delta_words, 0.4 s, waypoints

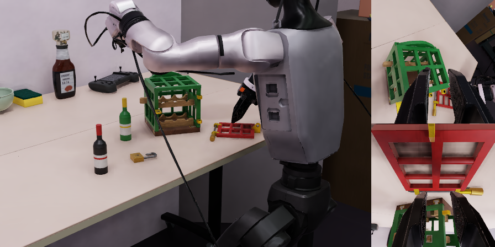R 134 422 1285, -47 88 7, -14 1 -99, 27. L -85 228 1260, 34 42 84, 82 -56 -5, 19. Camera 466, 0 32 95, 100 0 0

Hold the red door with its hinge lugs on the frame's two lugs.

R left 19 down 29 away 6 cw 1 open 1 L right 0 tipaway 0 close 1
